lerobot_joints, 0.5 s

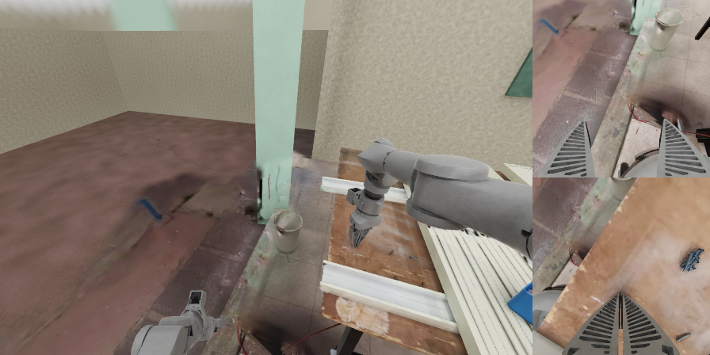R joints 24 -17 -89 -19 49 -68 38, 603 -320 14, 3 0 -100, 27 -96 1, 2. L joints 69 0 0 -101 -1 53 0, 423 230 -187, 49 -1 -87, 0 -100 1, 119. Base. Camera 50 26 671, 84 -1 -54, -1 -100 0
{"right_j1.pos": 24.4, "right_j2.pos": -16.8, "right_j3.pos": -89.4, "right_j4.pos": -18.7, "right_j5.pos": 49.1, "right_j6.pos": -68.2, "right_j7.pos": 37.6, "right_grip.pos": 2, "left_j1.pos": 68.5, "left_j2.pos": 0.5, "left_j3.pos": -0.2, "left_j4.pos": -101.1, "left_j5.pos": -0.7, "left_j6.pos": 53.5, "left_j7.pos": -0.4, "left_grip.pos": 99, "forward.pos": 0.0, "left.pos": 0.0, "turn_left.pos": 0.0}

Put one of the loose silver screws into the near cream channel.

{"right_j1.pos": 25.1, "right_j2.pos": -16.4, "right_j3.pos": -89.2, "right_j4.pos": -18.2, "right_j5.pos": 45.3, "right_j6.pos": -69.4, "right_j7.pos": 41.3, "right_grip.pos": 0, "left_j1.pos": 68.5, "left_j2.pos": 0.5, "left_j3.pos": -0.2, "left_j4.pos": -101.1, "left_j5.pos": -0.7, "left_j6.pos": 53.5, "left_j7.pos": -0.4, "left_grip.pos": 99, "forward.pos": 0.0, "left.pos": 0.0, "turn_left.pos": 0.0}
